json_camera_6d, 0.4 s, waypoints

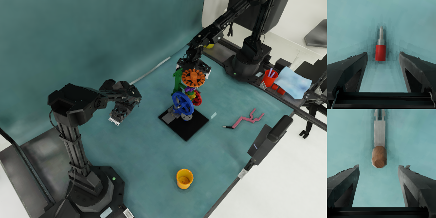R 136 -137 1047, 0 60 80, -91 -33 25, 45. L -203 22 970, -48 36 80, 37 -75 55, 39. Camera 824, 0 -60 -80
{"right": {"position": [0.136, -0.137, 1.047], "rotation": [-0.417, 0.728, -0.545, -0.909, -0.334, 0.249], "gripper": 0.045}, "left": {"position": [-0.203, 0.022, 0.970], "rotation": [-0.796, -0.563, -0.222, 0.373, -0.745, 0.553], "gripper": 0.039}}

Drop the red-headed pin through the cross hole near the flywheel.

{"right": {"position": [0.136, -0.137, 1.047], "rotation": [-0.417, 0.728, -0.544, -0.909, -0.334, 0.249], "gripper": 0.046}, "left": {"position": [-0.214, 0.037, 0.988], "rotation": [-0.772, -0.594, -0.227, 0.403, -0.733, 0.547], "gripper": 0.038}}
